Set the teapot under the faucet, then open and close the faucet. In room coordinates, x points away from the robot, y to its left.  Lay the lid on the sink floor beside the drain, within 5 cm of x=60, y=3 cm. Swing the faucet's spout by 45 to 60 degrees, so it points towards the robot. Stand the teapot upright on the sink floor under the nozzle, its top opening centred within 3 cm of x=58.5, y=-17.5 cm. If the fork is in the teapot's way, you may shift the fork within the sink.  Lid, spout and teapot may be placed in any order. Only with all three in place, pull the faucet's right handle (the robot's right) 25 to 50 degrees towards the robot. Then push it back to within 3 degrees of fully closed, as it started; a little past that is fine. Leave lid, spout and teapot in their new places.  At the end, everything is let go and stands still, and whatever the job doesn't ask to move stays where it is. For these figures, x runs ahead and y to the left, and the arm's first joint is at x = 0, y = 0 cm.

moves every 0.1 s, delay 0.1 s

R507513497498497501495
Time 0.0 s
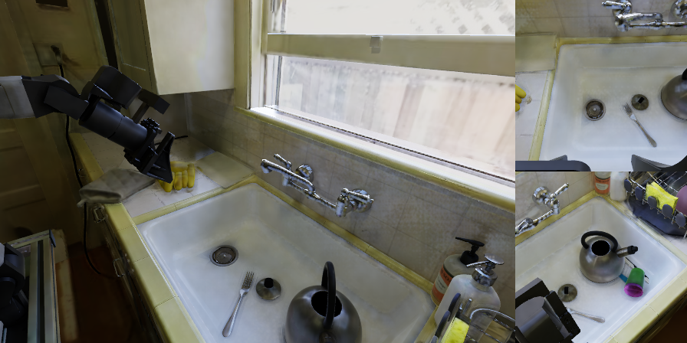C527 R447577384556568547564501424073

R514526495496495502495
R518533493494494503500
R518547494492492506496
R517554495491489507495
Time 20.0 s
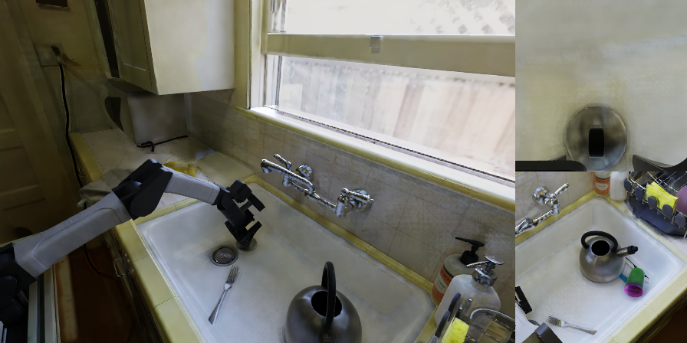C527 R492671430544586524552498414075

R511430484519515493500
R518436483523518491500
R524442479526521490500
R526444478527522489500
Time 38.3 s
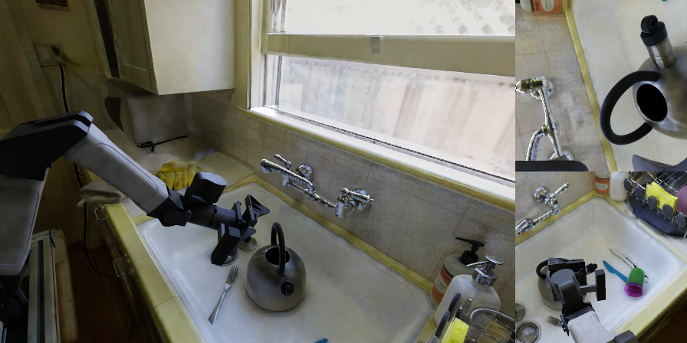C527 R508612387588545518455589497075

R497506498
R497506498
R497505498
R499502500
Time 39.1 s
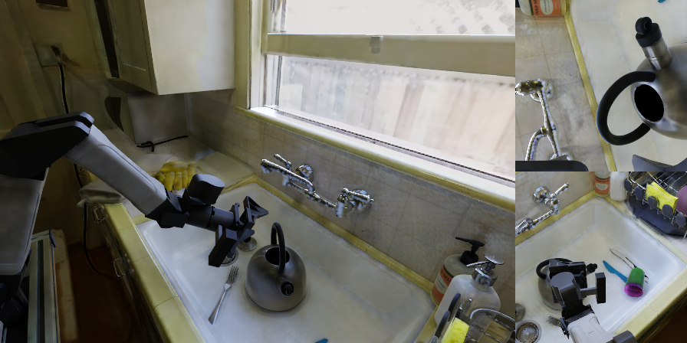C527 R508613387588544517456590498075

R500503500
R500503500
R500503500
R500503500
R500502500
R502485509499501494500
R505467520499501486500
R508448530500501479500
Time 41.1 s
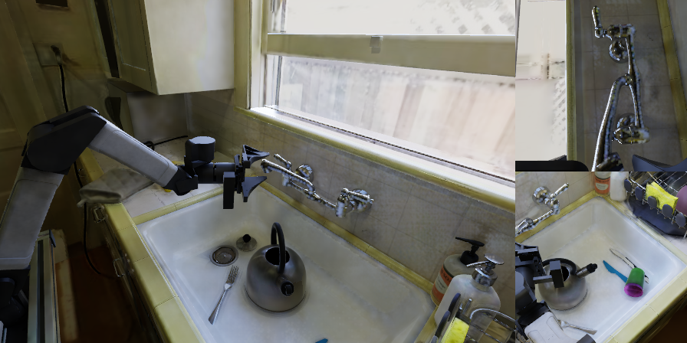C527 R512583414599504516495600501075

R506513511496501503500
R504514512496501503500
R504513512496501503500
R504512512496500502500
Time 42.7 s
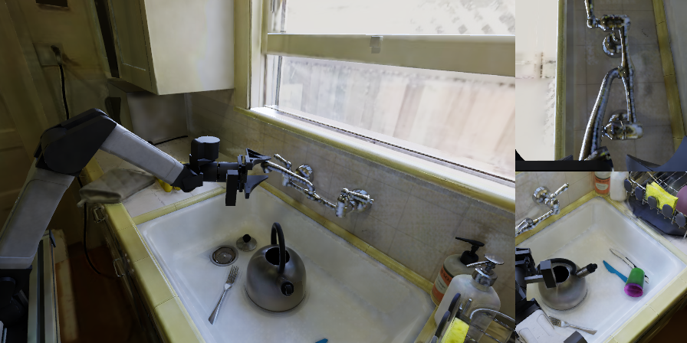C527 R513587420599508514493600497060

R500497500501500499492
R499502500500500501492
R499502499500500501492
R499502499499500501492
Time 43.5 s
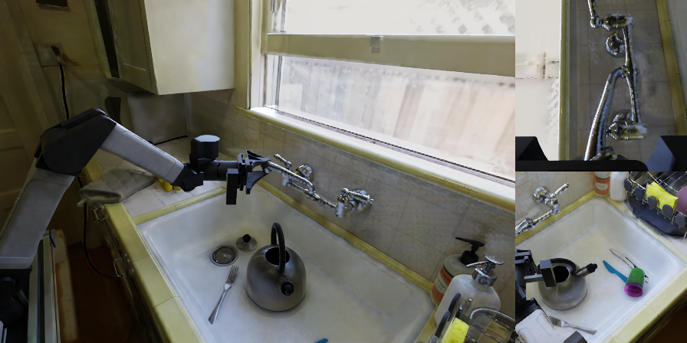C527 R513585420599506514494600498038

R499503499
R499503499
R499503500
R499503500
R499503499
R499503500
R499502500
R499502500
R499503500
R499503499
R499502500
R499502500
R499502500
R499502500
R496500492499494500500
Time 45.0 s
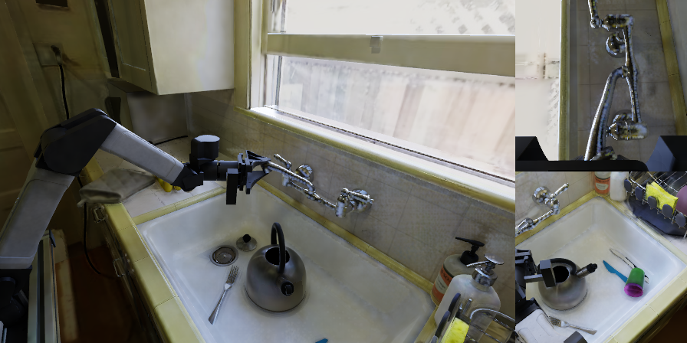C527 R513585420599506514494600498038

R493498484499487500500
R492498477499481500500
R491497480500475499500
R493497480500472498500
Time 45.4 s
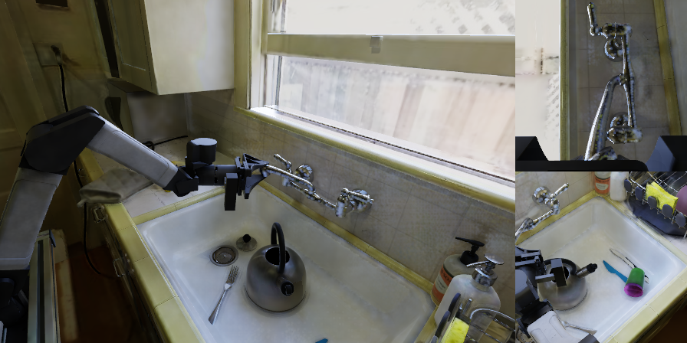C527 R511585413597508522493600497038

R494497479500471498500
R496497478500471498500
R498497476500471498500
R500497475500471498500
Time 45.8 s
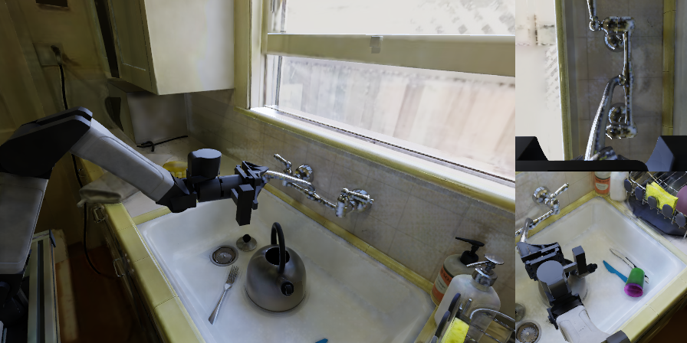C527 R511585404589508545493600495038

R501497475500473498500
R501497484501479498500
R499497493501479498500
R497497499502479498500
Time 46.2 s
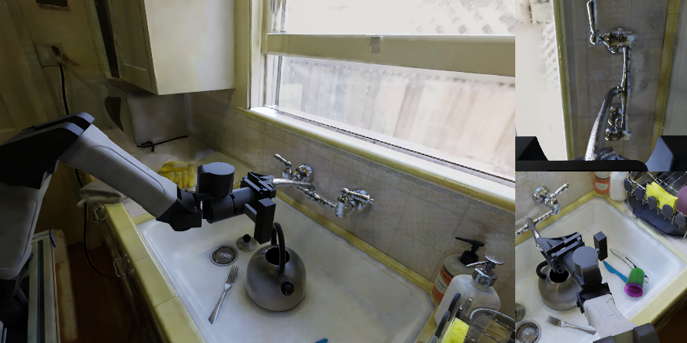C527 R513585393581509558494600493038

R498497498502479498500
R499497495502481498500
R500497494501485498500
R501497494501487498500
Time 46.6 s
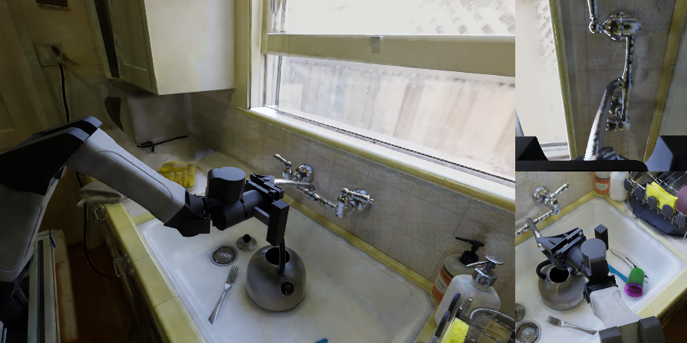C527 R514585393571509570495600493038

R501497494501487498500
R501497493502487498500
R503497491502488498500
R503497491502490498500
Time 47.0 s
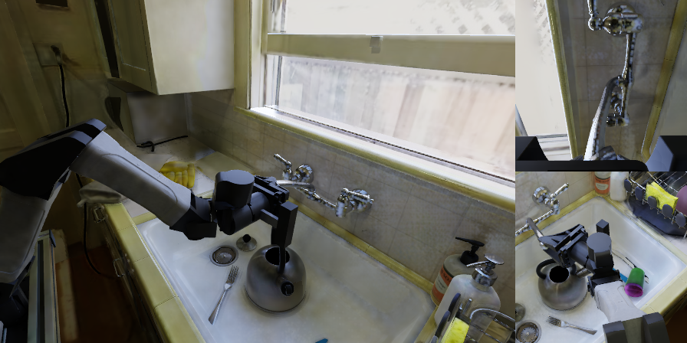C527 R514585391565509575495600492038

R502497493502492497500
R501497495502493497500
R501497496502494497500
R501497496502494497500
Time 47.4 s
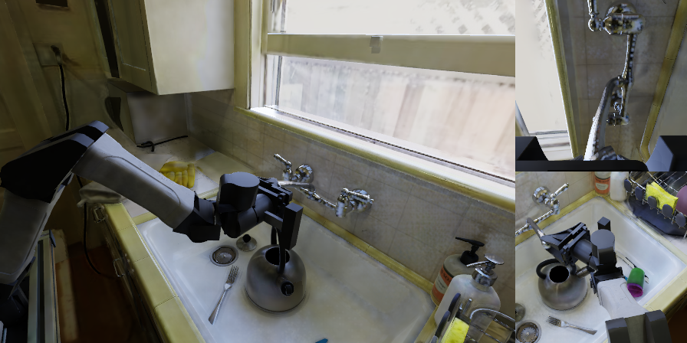C527 R514585390563509577495600492038

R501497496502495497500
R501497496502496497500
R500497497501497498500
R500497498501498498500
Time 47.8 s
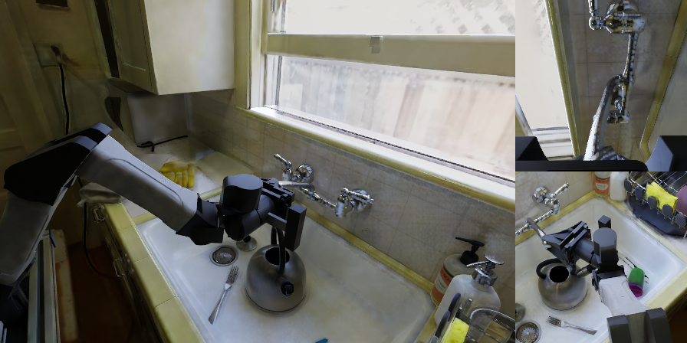C527 R515585390560508579496600493038

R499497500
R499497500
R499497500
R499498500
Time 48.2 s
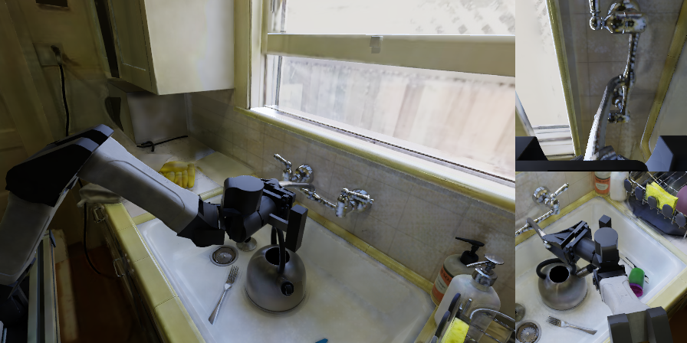C527 R515585389559508580496600493038

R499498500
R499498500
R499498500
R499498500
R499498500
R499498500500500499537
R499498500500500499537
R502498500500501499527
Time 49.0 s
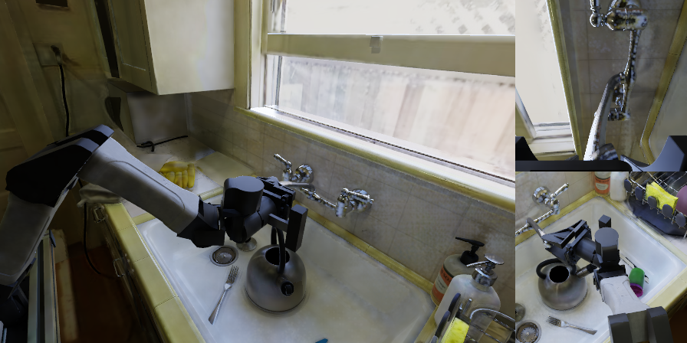C527 R514585389558507581497600494047

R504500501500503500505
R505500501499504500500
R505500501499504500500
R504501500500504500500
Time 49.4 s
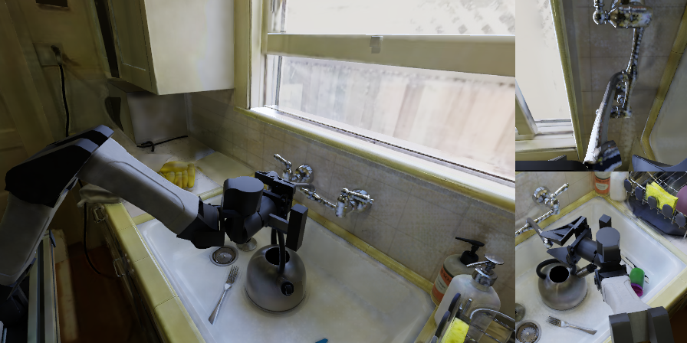C527 R513584389557506582498600494075

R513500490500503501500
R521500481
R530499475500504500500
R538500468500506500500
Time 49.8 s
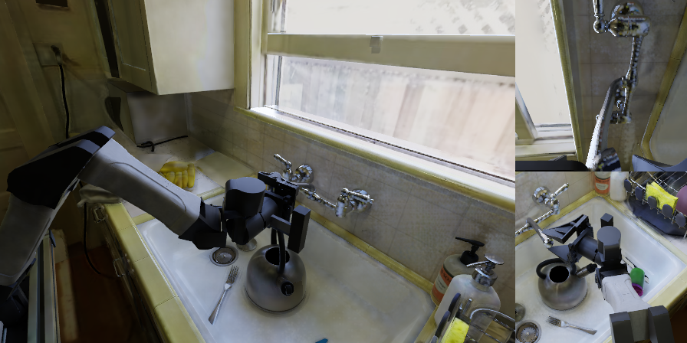C527 R517584387559506580498600494075

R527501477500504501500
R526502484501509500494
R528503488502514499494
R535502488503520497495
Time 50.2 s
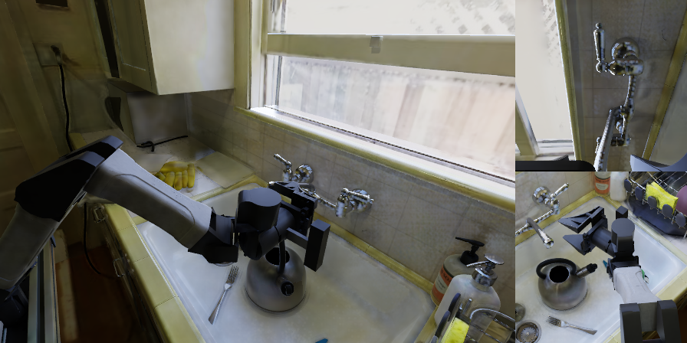C527 R525584378565505576499600494070

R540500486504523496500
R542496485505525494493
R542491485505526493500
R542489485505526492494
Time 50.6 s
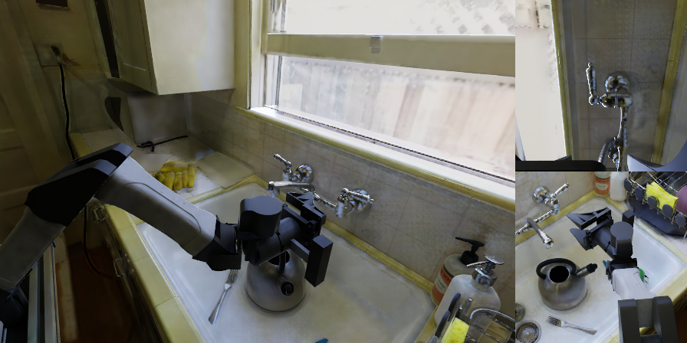C527 R535588373579504561499600496063

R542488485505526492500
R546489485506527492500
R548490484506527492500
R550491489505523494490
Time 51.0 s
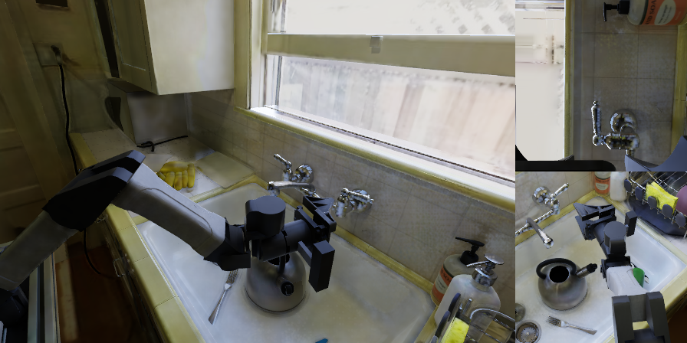C527 R549587368593496536505600498057

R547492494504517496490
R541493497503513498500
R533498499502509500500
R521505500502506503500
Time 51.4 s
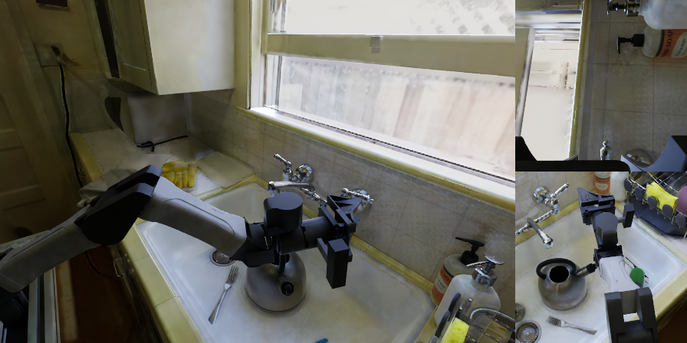C527 R563583365597487520514599499049

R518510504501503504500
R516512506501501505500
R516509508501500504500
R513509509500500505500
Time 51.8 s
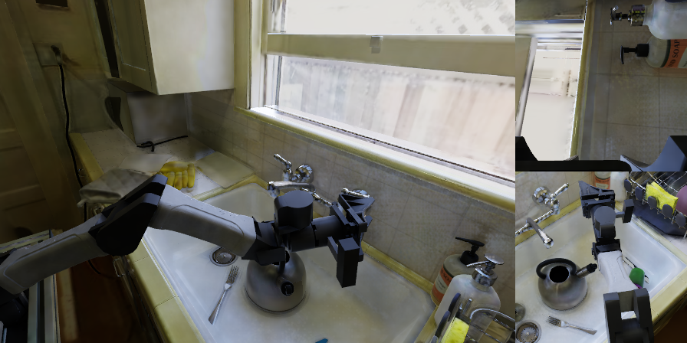C527 R568582364598486515515599499048

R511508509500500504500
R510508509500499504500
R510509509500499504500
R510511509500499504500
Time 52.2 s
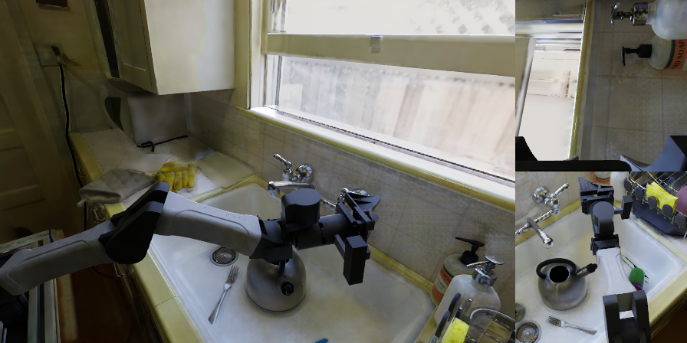C527 R572581365598486515515599499048

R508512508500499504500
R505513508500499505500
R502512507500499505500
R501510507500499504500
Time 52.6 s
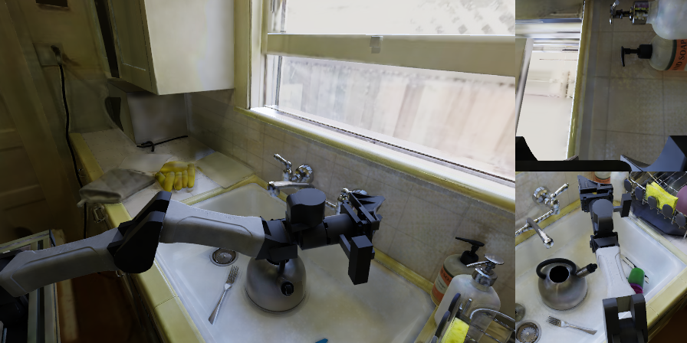C527 R574582365598487515514599499048

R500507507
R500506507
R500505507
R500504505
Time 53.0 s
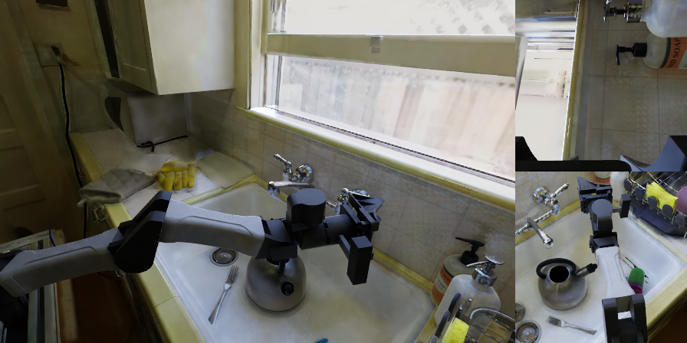C527 R574584366598489515512599499048

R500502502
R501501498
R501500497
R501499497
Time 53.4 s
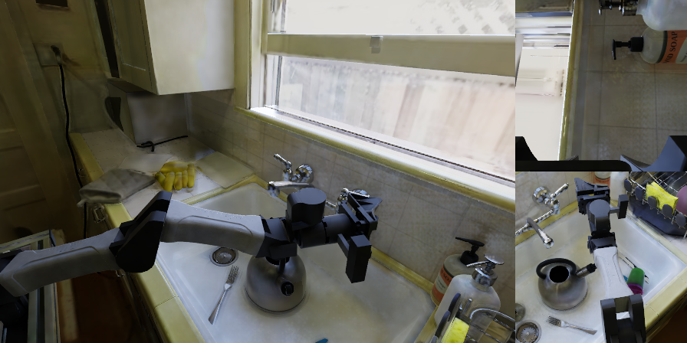C527 R574585367598490516510599500048

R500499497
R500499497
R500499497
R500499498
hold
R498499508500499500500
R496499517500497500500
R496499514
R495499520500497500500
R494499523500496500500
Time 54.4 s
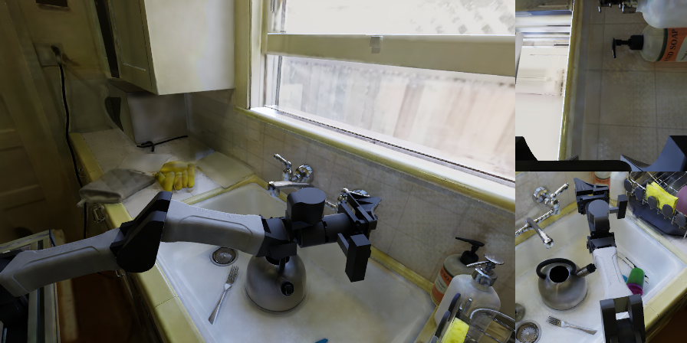C527 R573585369598490517510599500048

R494499523500496500500
R495499518
R495499516
R496499513
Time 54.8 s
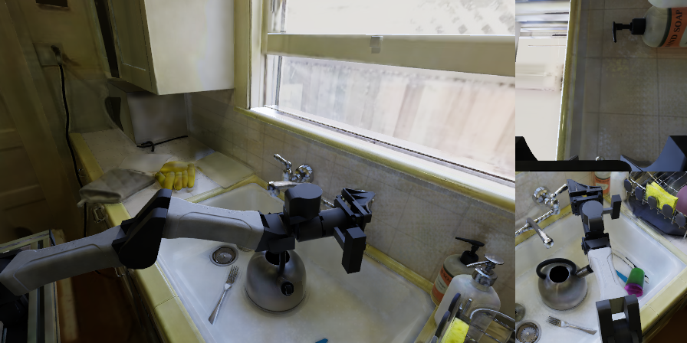C527 R572585374598490519510599500048

R496499513500498500500
R496499514
R496499515500497500500
R496499514
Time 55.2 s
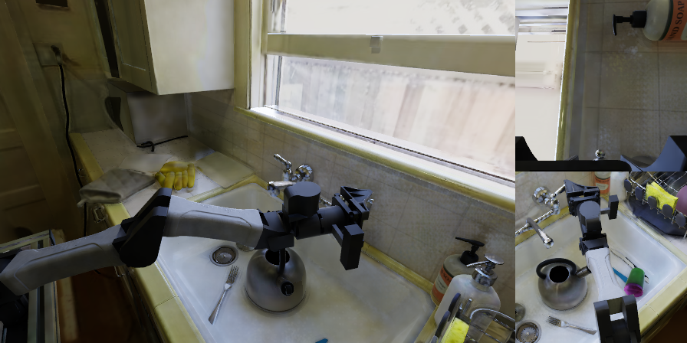C527 R572585376597490520510599500048

R497499511
R497499509
R498499507500498500495
R498499506500499500495
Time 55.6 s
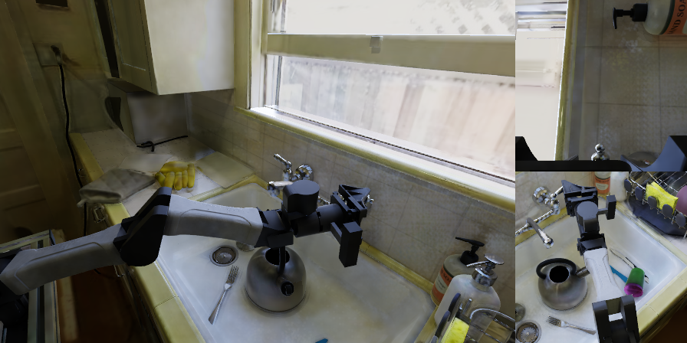C527 R571585378597490521510599500046

R498499506500499500495
R498499506500499500495
R498499506500499500495
R498499505500499500495
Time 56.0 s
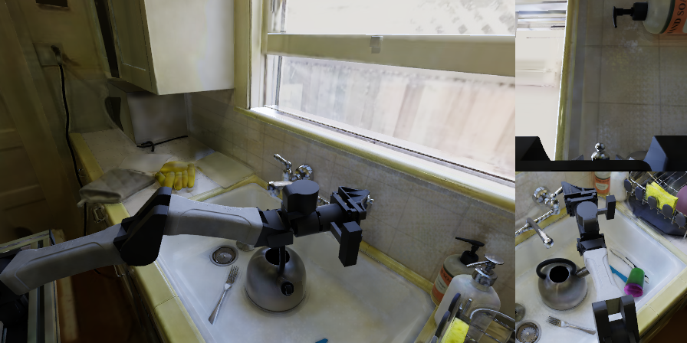C527 R571585379597490521510599500034

R499499503500499500495
R500499500500499500495
R500499499500500500495
R500499498500500500495
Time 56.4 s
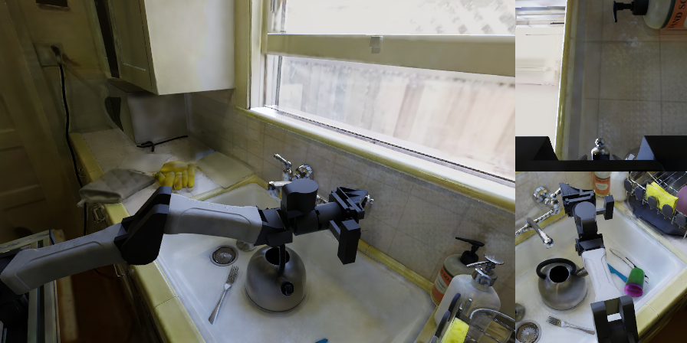C527 R571585380597490522510599500028

R501499498500500500495
R500498498500500499495
R500498498500500499495
R500498498500500499495
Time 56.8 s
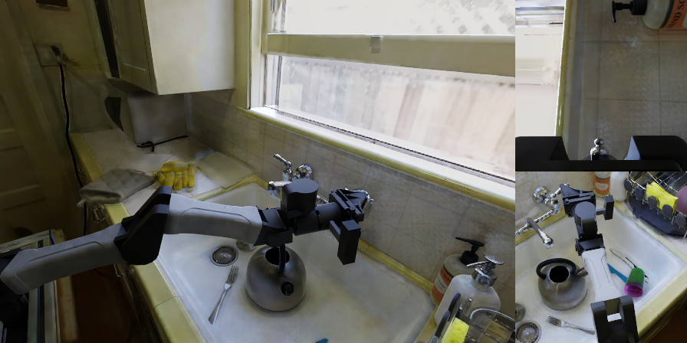C527 R571585380597490522510600500018

R500498498500500499495
R500499499500500499495
R500499500500500499508
hold
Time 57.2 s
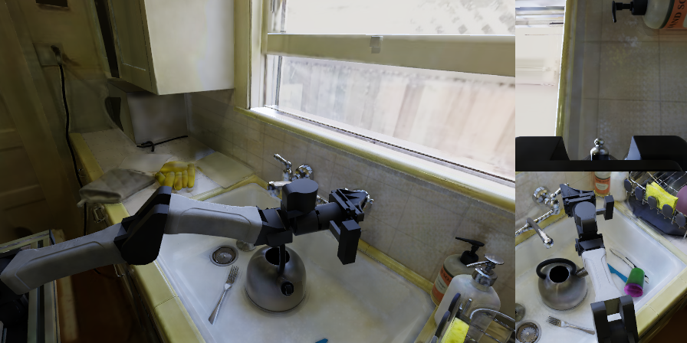C527 R571585380597490522510599500018

hold
hold
R497499497
R493499494
R490499493
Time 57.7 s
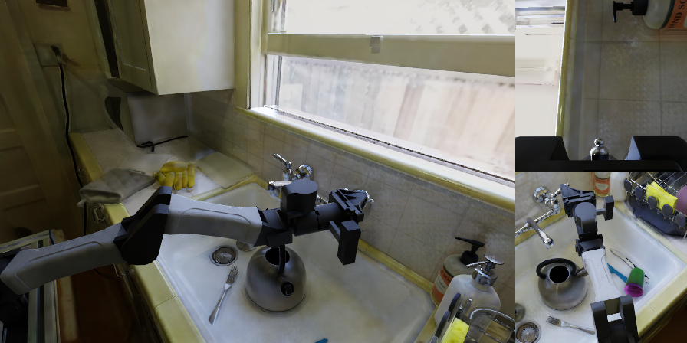C527 R571585380597489522511599501018

R488499494
R488499495
R488499497499499503500
R490499498499499503500
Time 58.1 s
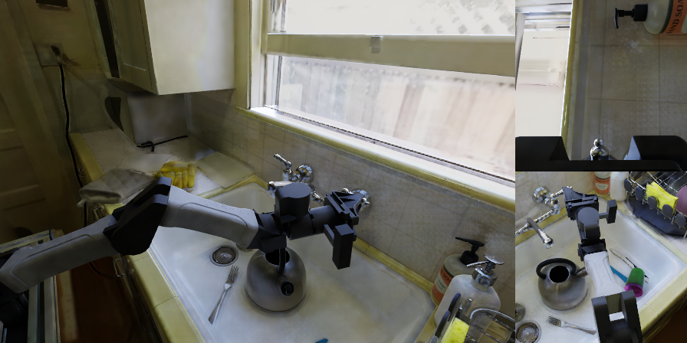C527 R567585377597487521513599501018

R490499499499499503500
R489499499499499503500
R489499499499499503500
R492499500499498503500
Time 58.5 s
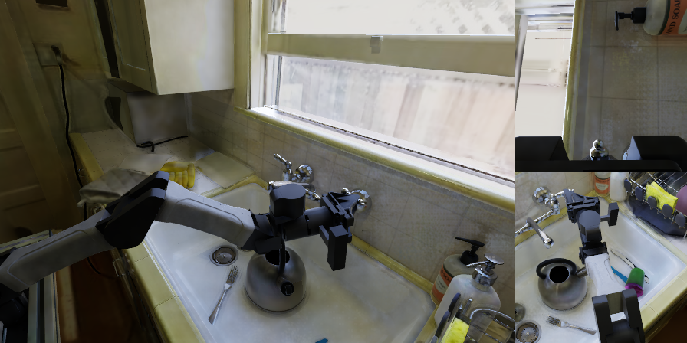C527 R565585377597487521513599501018

R495499501500498503500
R496499501500498503500
R496499501500498503500
R496499501500498503500
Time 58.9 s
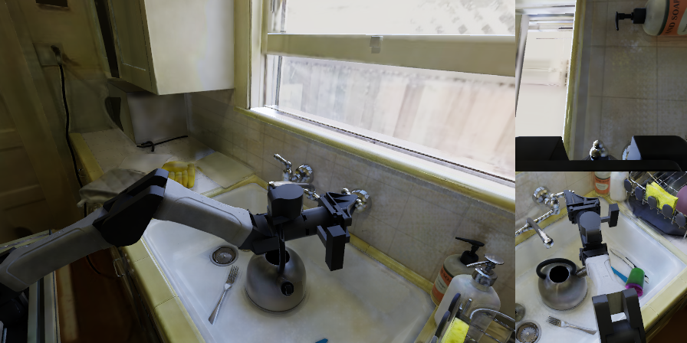C527 R564585376597487521513599501018

R496499501500498503500
R497499502500498503500
R498499501500499503500
R499499501
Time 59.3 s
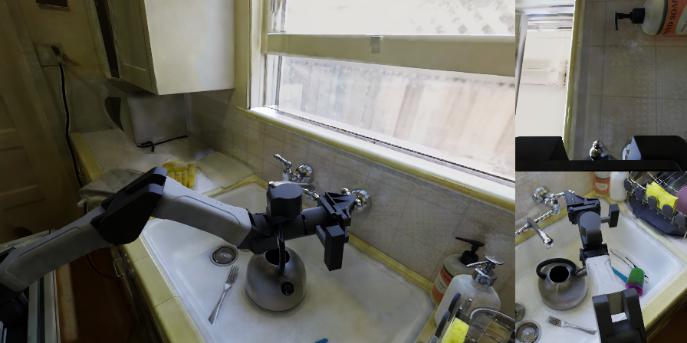C527 R563585376597488521513599501018

R499499501
hold
R500498502
R500498501
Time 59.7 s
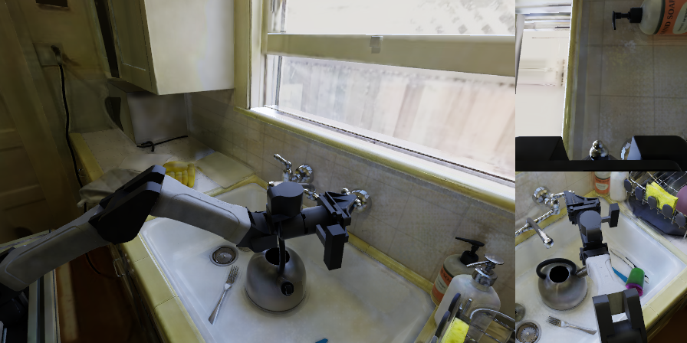C527 R563585376597490522510599501018

R500498501
hold
R500498501
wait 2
R504499501
R508499502
R512498503
R515498503
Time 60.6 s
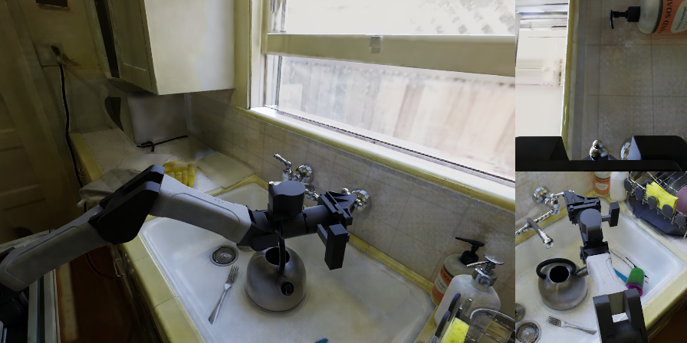C527 R564585376597493523507600501018

R513498501500502495500
R511498501500502495500
R511498502500503495500
R511498502500503494500
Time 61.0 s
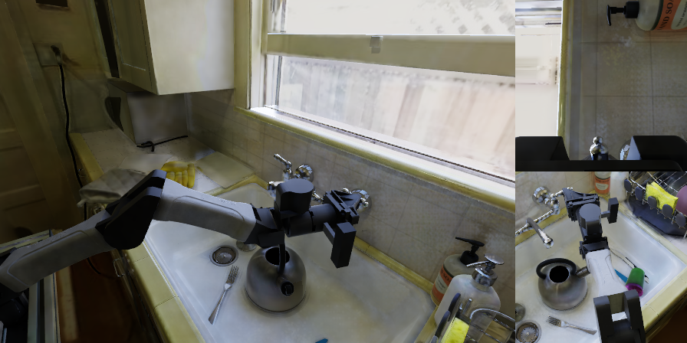C527 R566585378597495524505600501018

R511498503500503494500
R511498503500504494500
R511498504500504494500
R508498502500504494500
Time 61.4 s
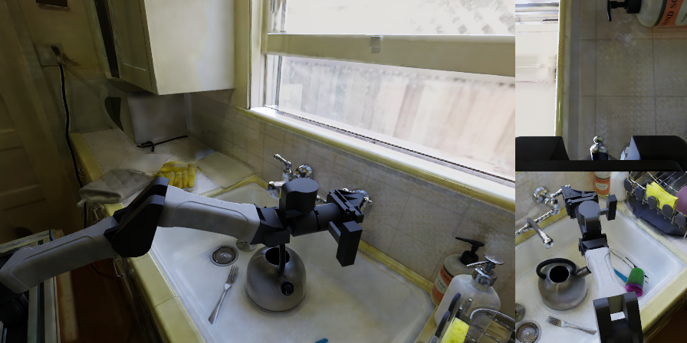C527 R569585379596495526505600501018

R506499500500505494500
R504499499500505494500
R504498499500505494500
R504499499500505494500
R504498499500505494500
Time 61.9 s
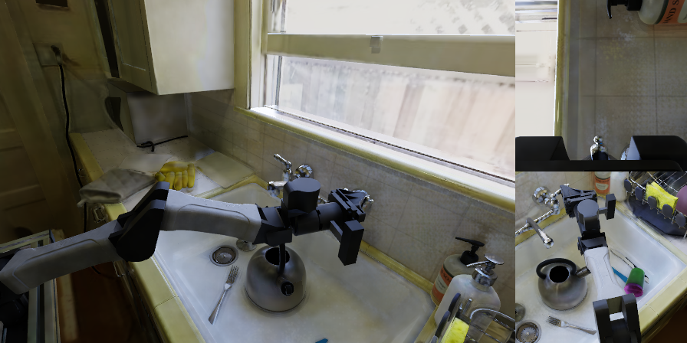C527 R570585380596495526505600501017

R503498498500504495500
R503498497500504495500
R502498496500503496500
R501498497499502497500
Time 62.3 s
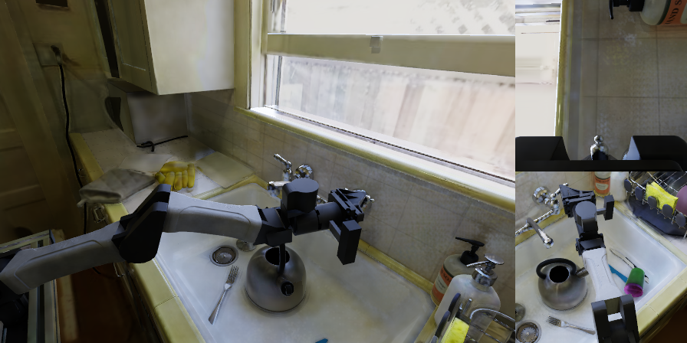C527 R570585380597492524508600502017

R501498496
R501499496
R501499496
R501499497
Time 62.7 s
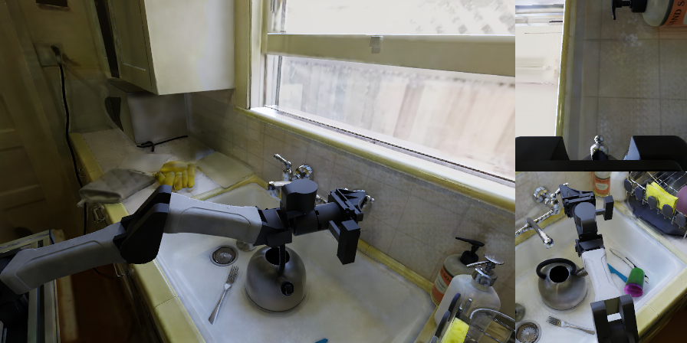C527 R570585380597490523510599501017

R500499498
hold
R500499500501500500540
R500499500501500500540
